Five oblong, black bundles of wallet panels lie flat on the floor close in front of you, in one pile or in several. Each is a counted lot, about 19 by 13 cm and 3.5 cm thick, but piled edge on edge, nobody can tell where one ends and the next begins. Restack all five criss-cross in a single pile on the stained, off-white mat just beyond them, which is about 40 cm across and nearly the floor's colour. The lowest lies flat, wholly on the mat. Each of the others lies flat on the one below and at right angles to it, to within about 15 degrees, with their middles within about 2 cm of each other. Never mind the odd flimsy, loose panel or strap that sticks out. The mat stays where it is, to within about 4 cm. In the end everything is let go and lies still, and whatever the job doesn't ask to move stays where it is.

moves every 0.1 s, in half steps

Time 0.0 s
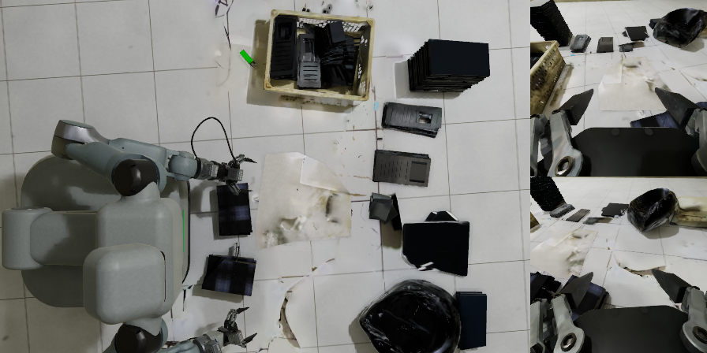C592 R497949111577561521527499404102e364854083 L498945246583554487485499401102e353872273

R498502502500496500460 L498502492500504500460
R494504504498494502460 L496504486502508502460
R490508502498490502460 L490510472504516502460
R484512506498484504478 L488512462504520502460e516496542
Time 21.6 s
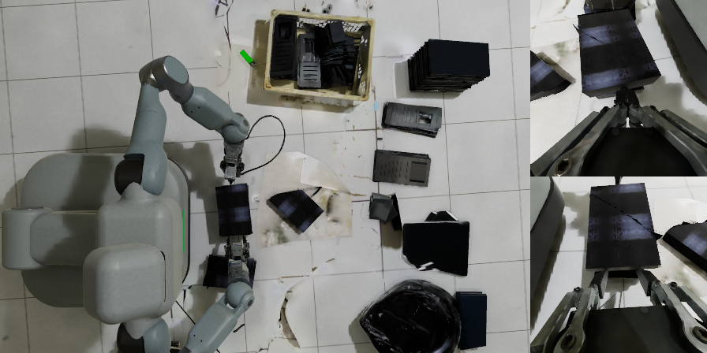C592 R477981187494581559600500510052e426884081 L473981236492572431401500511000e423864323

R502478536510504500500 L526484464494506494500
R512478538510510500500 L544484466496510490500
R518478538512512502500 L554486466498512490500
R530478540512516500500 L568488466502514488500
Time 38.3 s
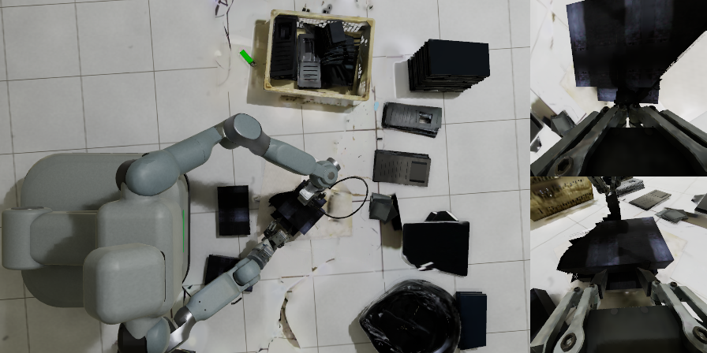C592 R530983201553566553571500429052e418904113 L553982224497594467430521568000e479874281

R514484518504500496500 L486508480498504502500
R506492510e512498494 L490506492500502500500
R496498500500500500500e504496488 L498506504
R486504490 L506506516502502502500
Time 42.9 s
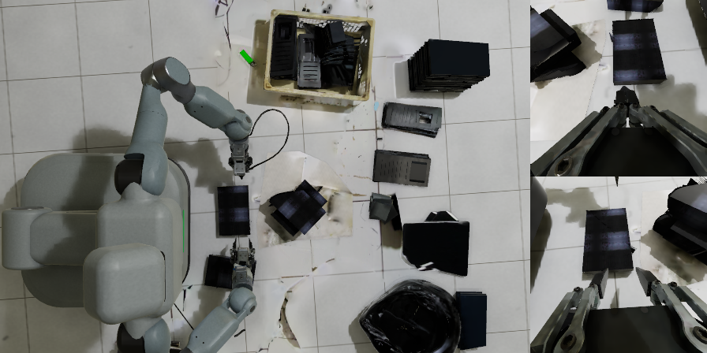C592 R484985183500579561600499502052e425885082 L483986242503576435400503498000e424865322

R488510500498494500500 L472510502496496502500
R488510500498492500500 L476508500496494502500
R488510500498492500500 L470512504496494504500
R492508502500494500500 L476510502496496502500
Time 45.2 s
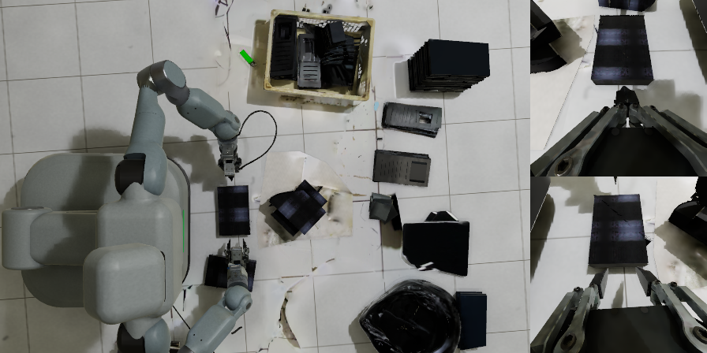C592 R477993181497581559600499506052e425886083 L473994240504573431400500495000e420868320

R486536496 L502534488500504498500
R494534506 L500536488
R496534512500502502500 L504534486
R496518522 L504518476
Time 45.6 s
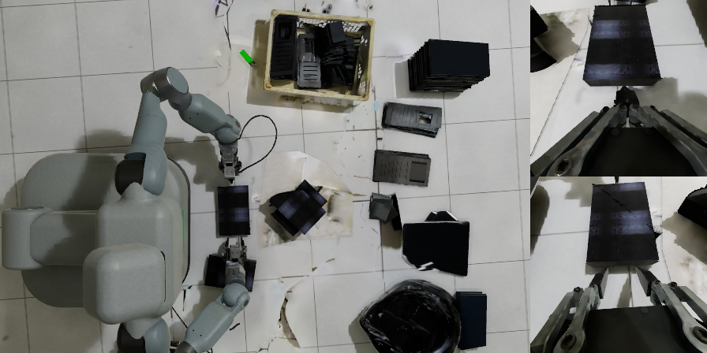C592 R475999182497581559600500505052e424888085 L473999237503573431400500496000e422873316

R498504530502500500500 L504502468498500500500
R498490536506500498500 L504490464494500500500
R496482536508498500500 L504482460492502498500
R494468540510498500500 L504470456490502498500
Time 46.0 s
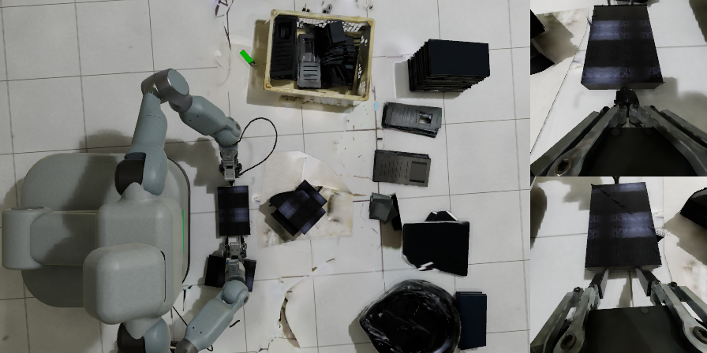C592 R475999184497581559600500505052e424889087 L473999235503573431400500496000e422874316

R494456542512498500500 L504458454488502498500
R494440542512498500500 L506442456488502498500
R494432542510498500500 L506434458490502498500
R494432542510498498500 L508434458490500498500
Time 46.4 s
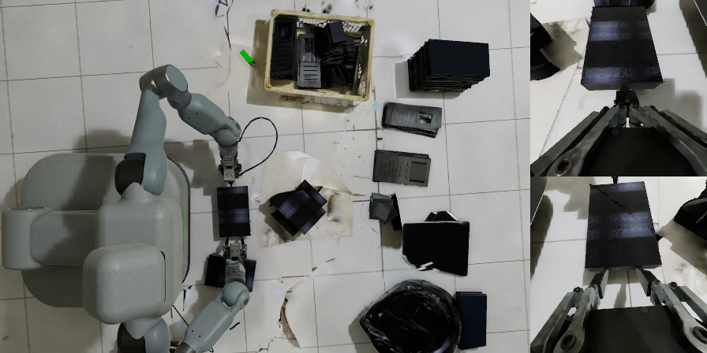C592 R476994184498581559600500504052e424887084 L473994234502572431400500496000e421871318

R492436542512498498500 L504438458490500498500
R490452542512498500500 L504454458490502498500
R492466542510498500500 L506468458490502496500
R492472540510498500500 L506474458490502498500
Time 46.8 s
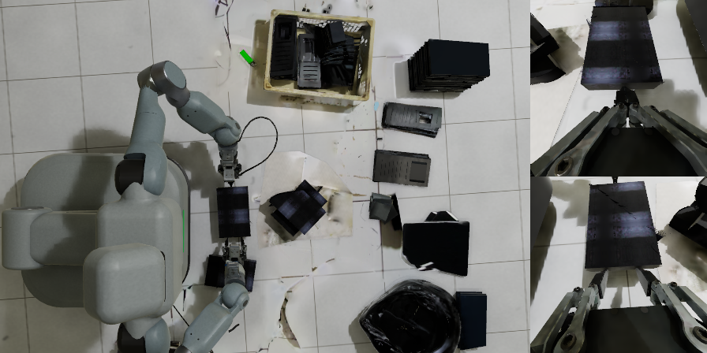C592 R475990184498581559600500504052e423885082 L473991234503572431400500496000e421868320

R492472542512496500500 L504476460490502498500
R492472542512496500500 L506476460490502498500
R492474542512498500500 L506476460490500498500
R492474542512498500500 L506476460490500496500
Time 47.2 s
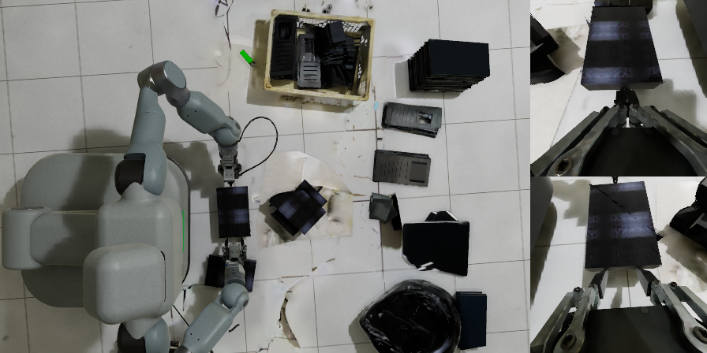C592 R475990184498581559600500504052e423885082 L473991234502572431400499496000e421868320

R492474542512498500500 L506476460490500496500
R492474542510498500500 L504476458490502498500
R492474540510498500500 L506476458490502498500
R492474540510498500500 L506476458490502498500
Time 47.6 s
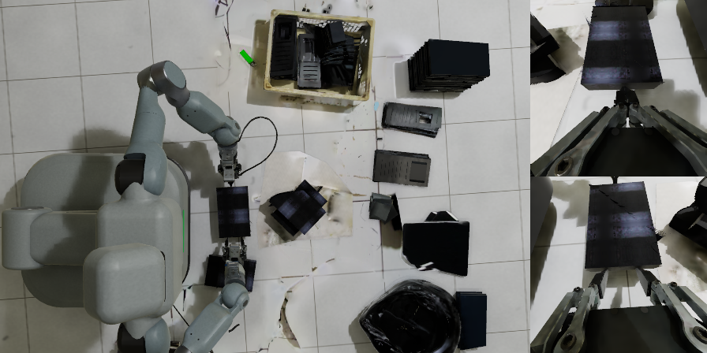C592 R475990184498581559600500504052e423885082 L473991234503572431400500496000e420868320

R492474542512496500500 L506476458490502498500
R492474542512496500500 L506476458490502498500
R492474540510498500500 L508476458490502498500
R492474540510498500500 L508476458490502498500
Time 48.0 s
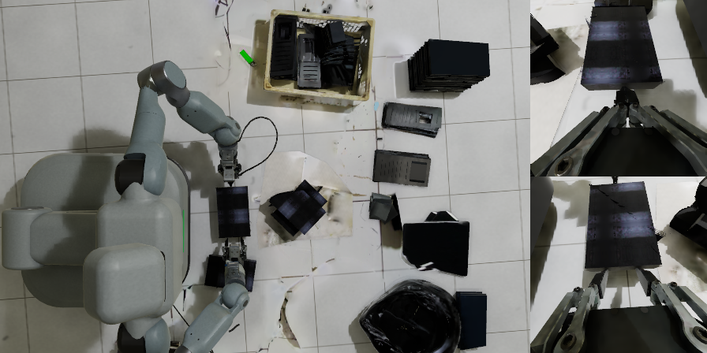C592 R475990184498581559600500504052e423885082 L473991234502572431400500496000e421868320

R492474542510498500500 L508476458490500496500
R492474542512498500500 L506478458490500496500
R494468542512500500500 L510470460492504498500
R498460542512500500500 L518462460492506498500
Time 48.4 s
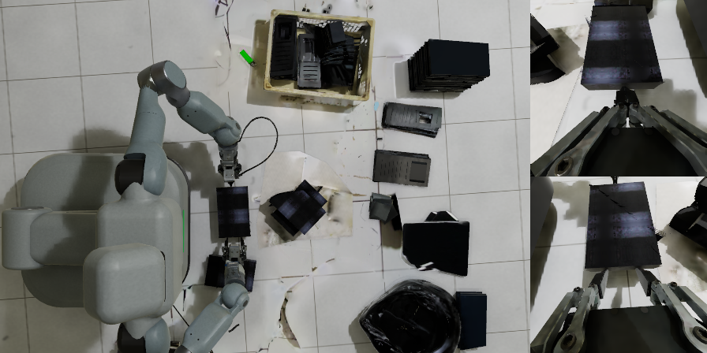C592 R475990184498581559600500504052e423885082 L473990234502573431400499496000e421868320

R508446542512504500500 L532448460494508496500
R514436540514506500500 L538442460496510494500
R522424540514510498500 L550430460496514492500
R524418540514512498500 L554422462498516492500
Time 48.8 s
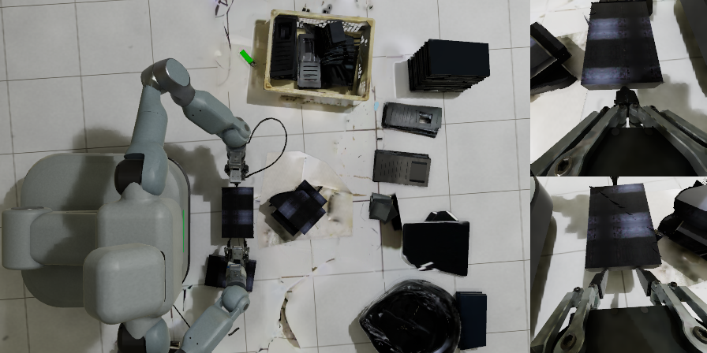C592 R479982184502580560600501497052e421883080 L480983235499575434400501503000e425865321

R532406542516514498500 L566414464500520492500
R538400540516516496500 L572408462502522492500
R544416540516518496500 L576424460502522490500
R542432540516518496500 L572442458500524490500
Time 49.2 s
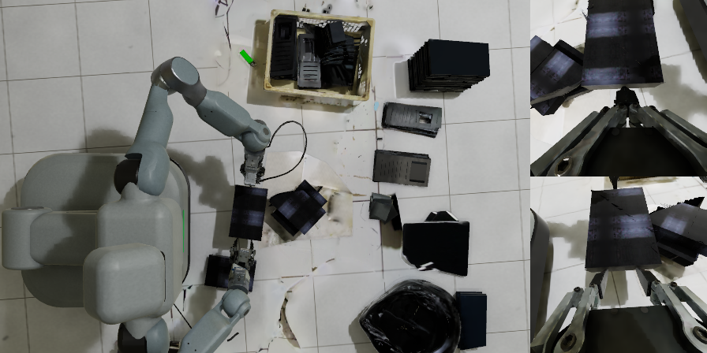C592 R487970185510577563599500483052e419881078 L495970235494581441402505517000e433864321

R536446538514514496500 L560458458500520492500
R538454542514516496500 L560472462500520492500
R542462544516518496500 L564484462502522492500
R542466542516516496500 L560488460502520494500
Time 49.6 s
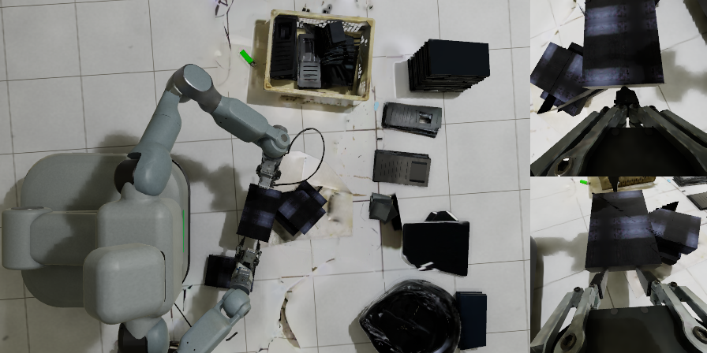C592 R494968187519575563596500471052e417883080 L509968235491585448405508530000e443868316

R544470540514516494500 L560488458500520492500e554532456
R548470542514518494500 L562490458500524492500e556530452
R544470542514518494500 L558488456498520492500
R550466540516518494500 L560488454498520492500
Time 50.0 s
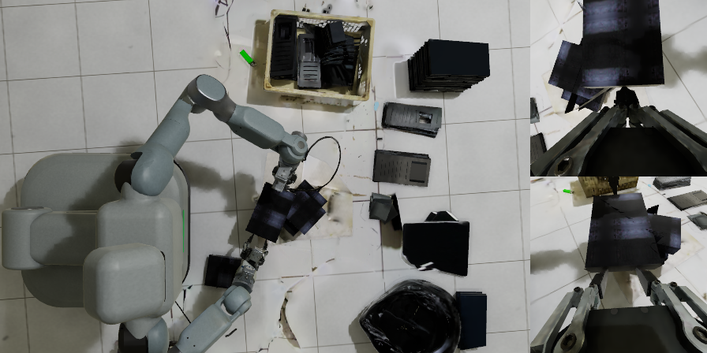C592 R502968188528573562592499460052e415886083 L522967234491588453409512540000e452872309

R550468542516518494500 L556494456500522492500
R550468538514518494500 L554494454500522492500
R550466540514518492500 L554494454500522492500
R554466540514520492500 L556496454500522492500
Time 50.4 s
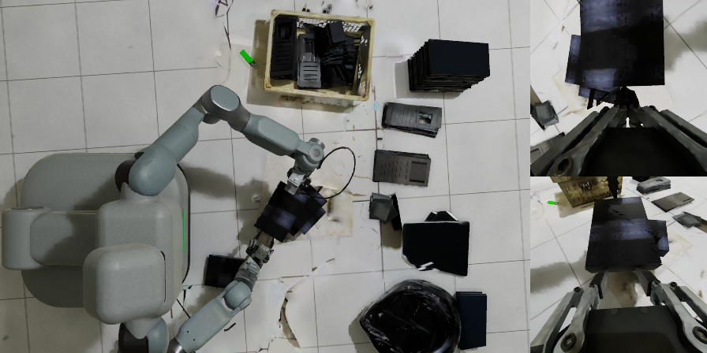C592 R510968190539570560584499447052e413891090 L537967233491591460417515554000e464872300

R554466538514518492500 L552496454500520492500
R556464538514518492500 L552498454498520492500
R560466538512518490500 L554500452498522490500
R548466534512514492500 L534498454498516494500
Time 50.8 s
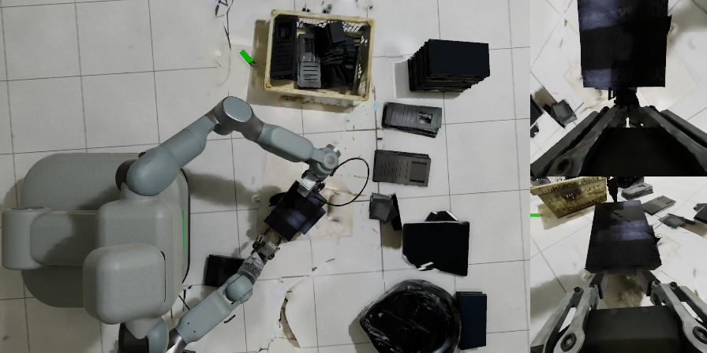C592 R517968193547568557578499437052e412895096 L549968232494593465424519562000e473872293

R544474532510512492500 L526506454496514496500e536492462
R548482532510512492500 L530516454496518494500e540492454
R542488532510510492500 L520526456496514496500
R536490528510506490500 L506528458496510500500
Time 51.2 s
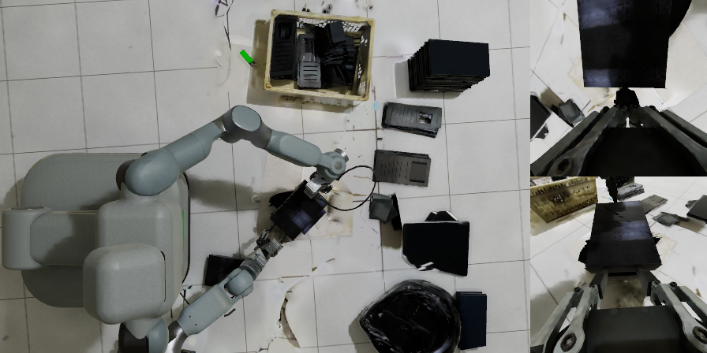C592 R522972194552567554572500430052e412899102 L558971231496594467430521568000e479870286

R530488526510502490500 L494526460494508502500
R528484524508502492500 L490520460494506502500
R524478522506500492500 L488514464494506502500
R520476522506500492500 L488508466494506502500
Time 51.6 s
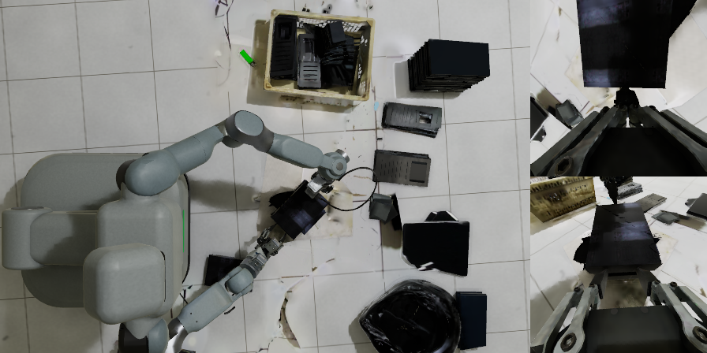C592 R523975195553566553571500430052e412899104 L559975231496594468430521569000e481871283

R514482514504500496500 L492504478498504500500
R508490508502500498500 L498502490500502500500
R498494496 L506500500
R488498486500500500500 L516498512500500500500
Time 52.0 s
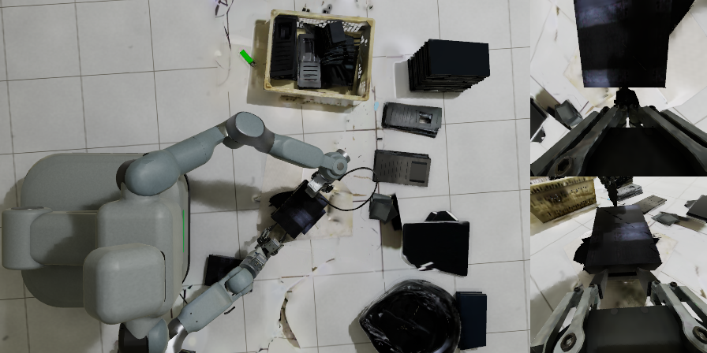C592 R523975195554565554571499430052e412899104 L559975231496595468431520569000e481870282

R482478482 L522476518
R482458478 L522454520
R490440486 L520440514
R494438490 L516436506e504470530
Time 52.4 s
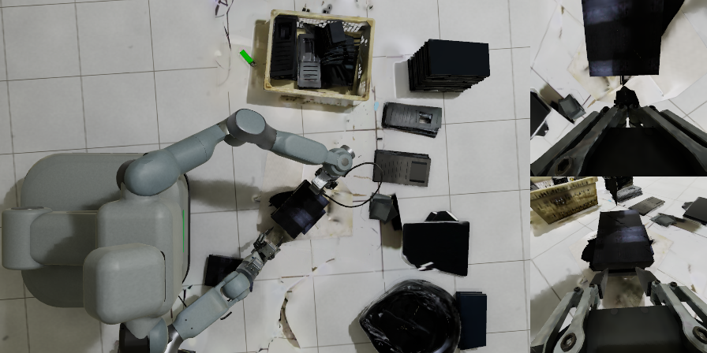C592 R519967192553566554571500430052e408897099 L562968235496595468430520569000e483867284

R498446494 L512446500e504472526
R500456492 L510456504
R500476494 L504478502
R500490496 L502492502
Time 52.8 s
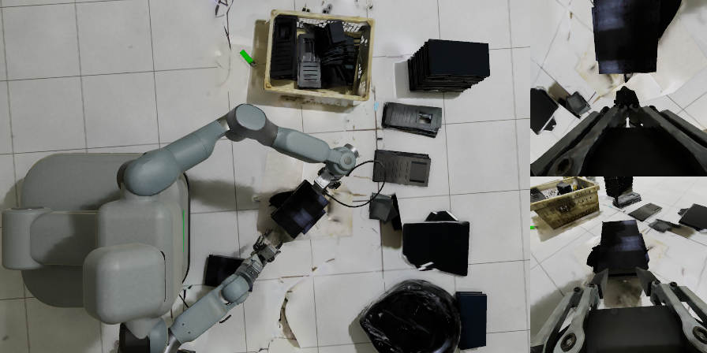C592 R519960191553565554571500430052e407895097 L564961235496595468431520569000e483864287

L502496500
R500500496
R502498496
R502498496
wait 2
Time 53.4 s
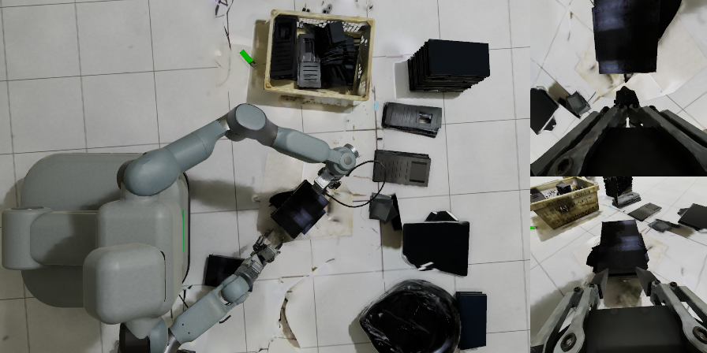C592 R519960191553566554571500430052e407895096 L564961235496595468431520569000e483864287

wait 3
R496500492 L490500494
R490502484500496500500 L480500486500498502500
R482502470498492502500 L460504472498496506500
R476500460498490502500 L448504464496494508500
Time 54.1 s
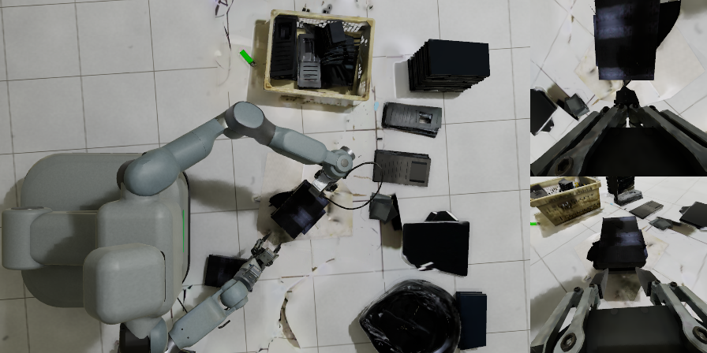C592 R516961186551566555574500432052e406892092 L559961232495594468428519567000e481865289

R472500454498488502500 L440504460496494508500
R470502452496486504500 L436502456496494508500
R474500456496488502500 L442502456496496506500
R476498458498488500500 L442502458496496506500e486502516
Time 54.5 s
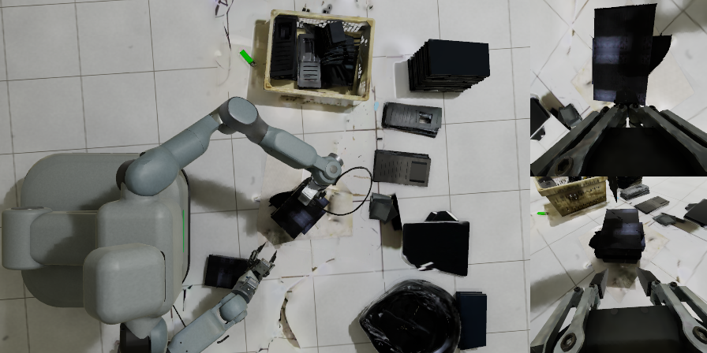C592 R511961177545568558579500439052e406885083 L548961224492593465424517562000e477867293

R470502458498488502500 L440502456496496508500e486500516
R470504452496488504500 L436504456498496508500
R480502470496492502500e506470470 L458504470
R482500470496492500500e506468470 L454504470498498504500
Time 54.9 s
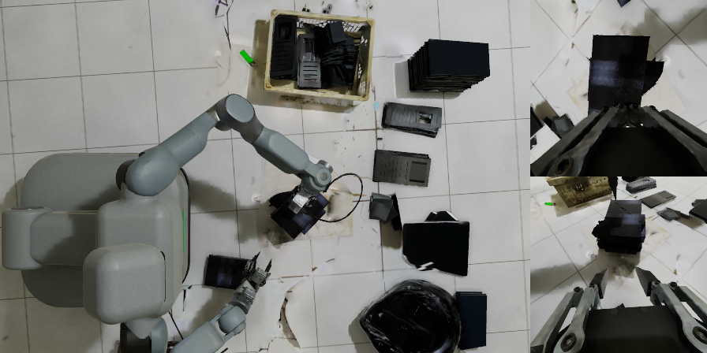C592 R506961169540571559583500445052e406877076 L538961217489592463421515559000e474868295

R472500468498488502500 L448504464496494506500
R466502456496486504500 L434504450494494508500
R480502470498492502500 L458504470498496506500
R482502470498492500500 L460500468498496506500
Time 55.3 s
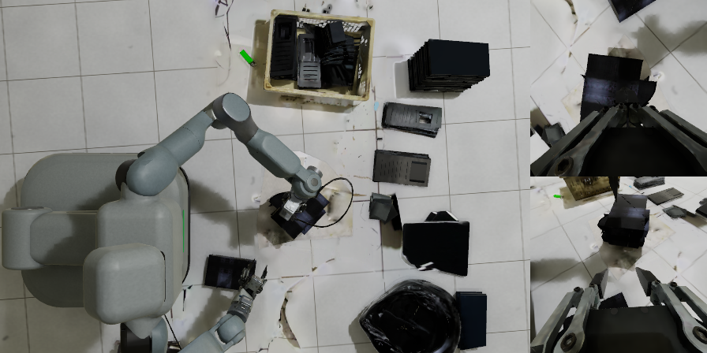C592 R502961163535572560587500450052e407871071 L529962211487591461418512556000e471870297

R472504466498490502500 L452500460496494506500
R470506452494488502500 L436502450494494508500e484510506
R480504470498492502500 L458504470496496504500e492502506
R480508470498492502500 L458508472498498504500
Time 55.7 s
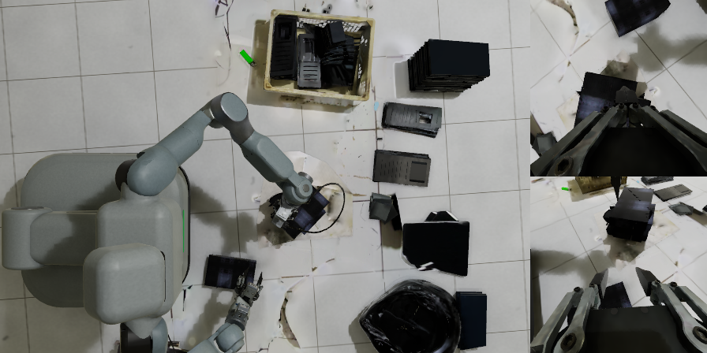C592 R496961156529573561590500457052e407864066 L520962203485589458415511552000e469872297

R474512464496490502500 L448512464496494506500
R470516454494488502500 L434514452494494508500
R480510472498492500500 L456510468496498506500
R480520472498494500500 L460518468496498504500
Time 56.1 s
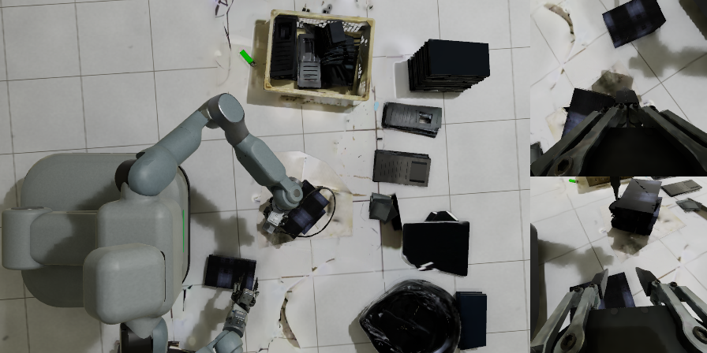C592 R492963150525575562593500463052e407860064 L511964197484588455413509548000e466875297

R474530468496490502500 L456528462496494504500
R468538458494488504500 L438538454496494508500
R480524474496494502500 L458524470498498506500
R482526474496494500500 L462524472498496504500
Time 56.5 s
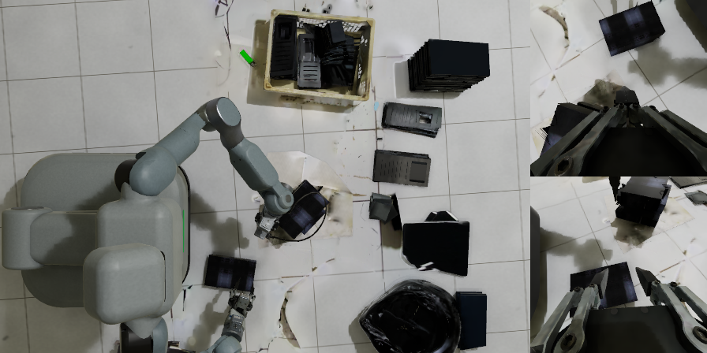C592 R488968144521576561595499469052e408859063 L503970190483586452411507544000e463879295

R474534472498490500500 L460530464496494504500
R466544462496488504500 L442540454494494508500
R480528474496494502500 L462528472496496506500
R482526478498494500500 L462528474498496504500
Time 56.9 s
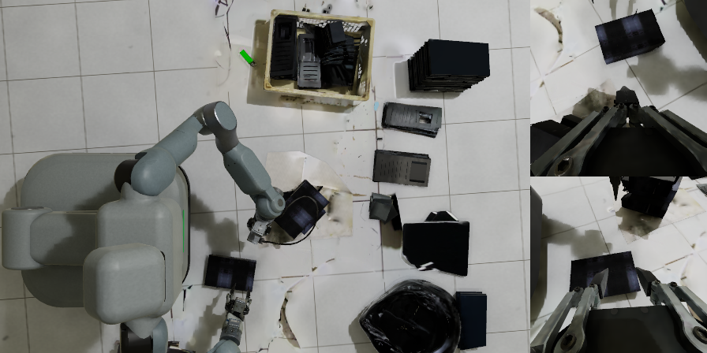C592 R484974138517578560596500474052e408859063 L496975184481584449409505541000e460883292

R474532474498490500500 L460532464496494504500
R466544462496488504500 L442540454496494508500
R480526478498494502500 L462528474498496506500
R482526478496494500500 L466526474496496504500e476524484
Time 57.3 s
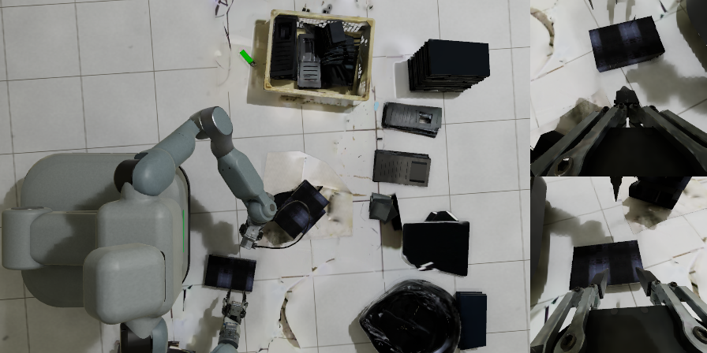C592 R479980133513579560598499480052e408860064 L488981177481582446407503537000e456888289

R478528478498492500500 L468528470496496504500e472526482
R474532476498492502500 L456530468496496506500
R486520484 L476518480
R488516488498496502500 L484514486
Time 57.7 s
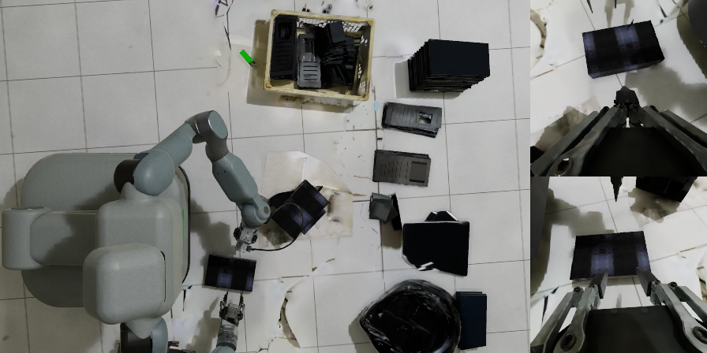C592 R476984129510580560599499484052e409861064 L483985173481581444406501534000e452891286

R488516490 L484514482498498500500
R486516490498496500500 L480514482498496502500
R488512492 L480514486
R490510494500496500500 L486512488
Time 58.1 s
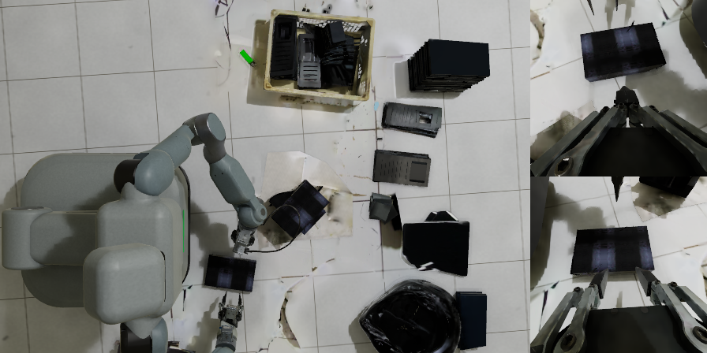C592 R474986127509580559599499486052e409861064 L480987170481580443405501533000e450893284

R492508496 L490508492
R492508496 L490508494498500502500
R492508496500496502500 L490508492
R490510496 L488510490498498502500
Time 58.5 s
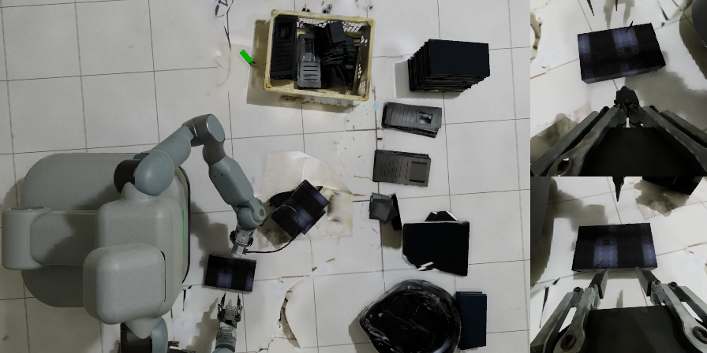C592 R473988126507580559599500488052e409862065 L479989169481580443405500532000e450894284

R494510496 L488508488
R494506498 L490504492
R496504500 L496502496
R496502502
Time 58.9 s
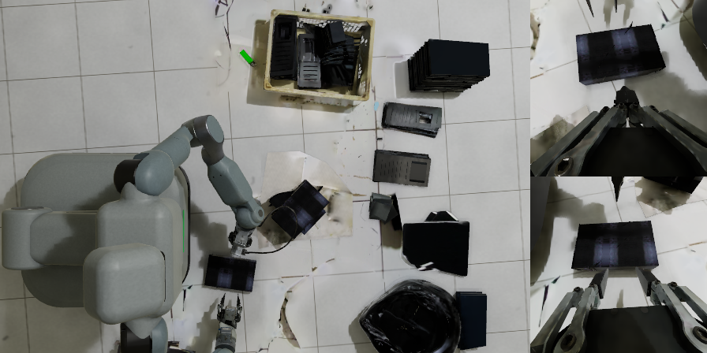C592 R473988125507580559599500488052e409862065 L478989168481579442405500532000e449894283

R496502502
R496502502
R496502502
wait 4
R496506498 L496506494
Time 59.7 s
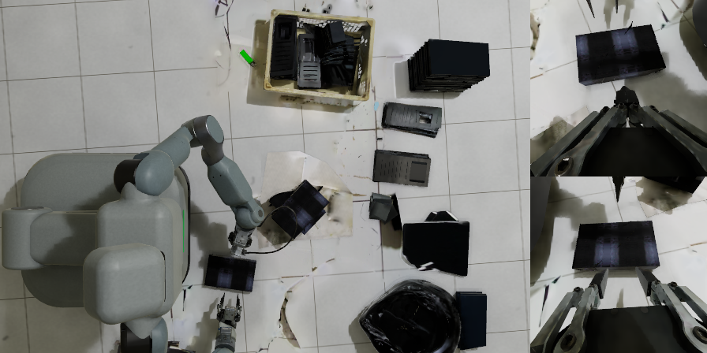C592 R472989125507580559599500489052e409862065 L477990167481579442405500531000e449895282

R490514496498502500500 L492512490500502500500
R484524492498504500500 L488522486500504500500
R478530492500506500500 L488530486500506500500
R480534496 L488536488
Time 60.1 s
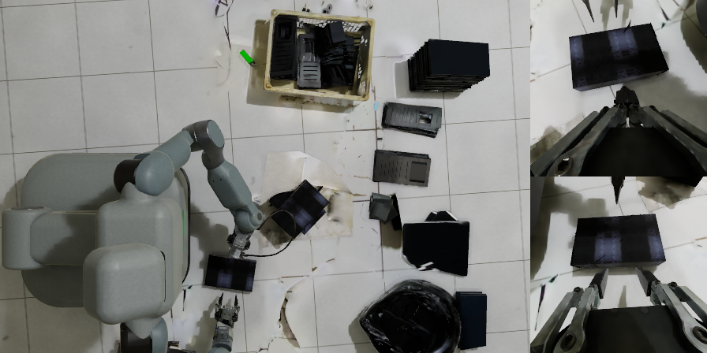C592 R470993124509581559599499486052e408864066 L475994164479579442406501534000e449896279

R486536498 L492538492
R496534506 L496538492
R502532510 L496536488
R504518522 L494520480
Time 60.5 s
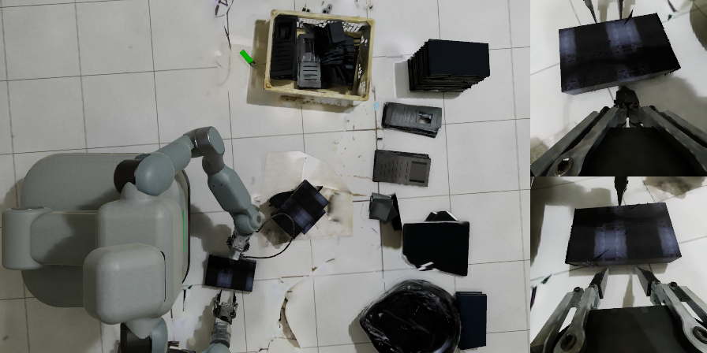C592 R468999125508581559599500486052e408869069 L475999162479579442406501534000e449898274

R506504530502502500500 L492504472500502500500
R508492536506500498500 L492490468496502500500
R508486538508500498500 L492482468494502502500
R508472542510500496500 L492466466492502502500
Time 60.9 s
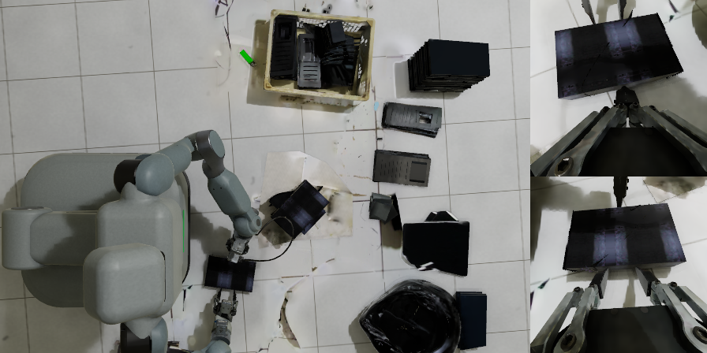C592 R468999128509581558599500485052e407870070 L474999159479579443406500535000e450898272

R510460544510498496500 L492454464490502500500
R510446542510498496500 L492438464490502500500
R510438542510500496500 L494430466490502500500
R508440542510500496500 L492430466490502500500
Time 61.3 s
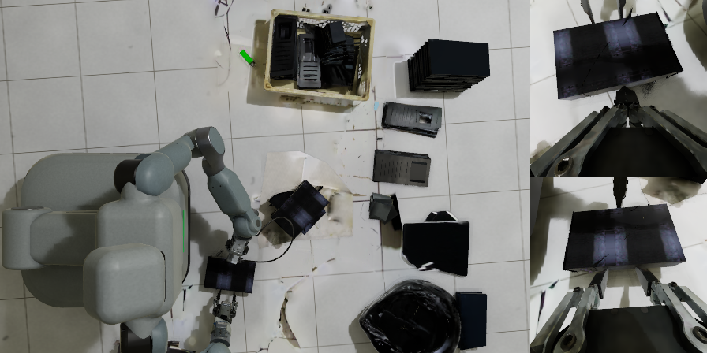C592 R468994128509581558599500485052e407865067 L473995159479579443406500535000e450898274

R510444542510498496500 L492436466490502500500
R508458540510498498500 L492452466490502500500
R510472540510500498500 L494464466492502502500
R508478542510500496500 L492470468492502502500
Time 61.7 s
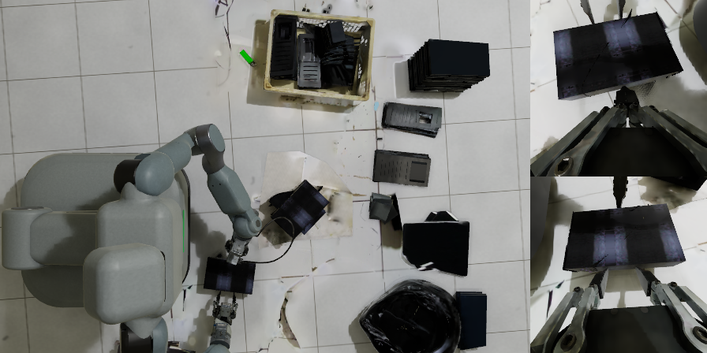C592 R468990128508581559599500486052e407862065 L473991159478579443406500535000e450897276

R508480542510500496500 L492472466492502500500
R508480540510500496500 L492472466490502500500
R508480540510498496500 L492472466490502500500
R508480540510498496500 L492474466490502500500
R508480540510498496500 L492474466490502500500
R514474546510500496500 L498468472492502500500
